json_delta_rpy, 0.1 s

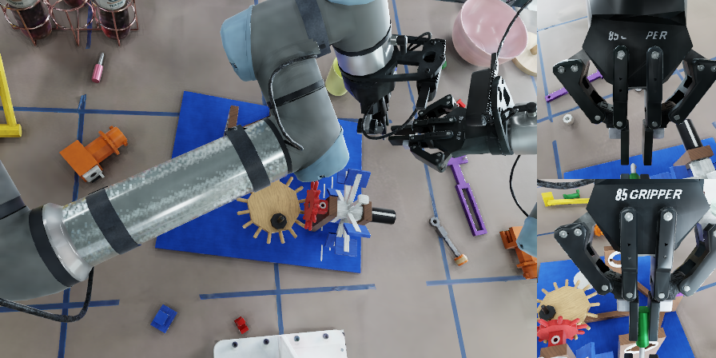R 435 -176 263, 28 60 -75, 93 -37 5, 17. L 451 -141 273, -16 -52 -84, -93 37 -6, 12. Camera 152 199 850, 32 -22 -92, -8 -98 20

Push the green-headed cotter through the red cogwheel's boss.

{"right": {"position": {"x": -2.1, "y": -14.0, "z": 7.4}, "rotation": {"roll": -3.2, "pitch": -2.2, "yaw": 3.4}}, "left": {"position": {"x": -0.9, "y": 4.4, "z": 4.3}, "rotation": {"roll": 0.9, "pitch": 0.0, "yaw": 0.7}, "grip": 0.00}}
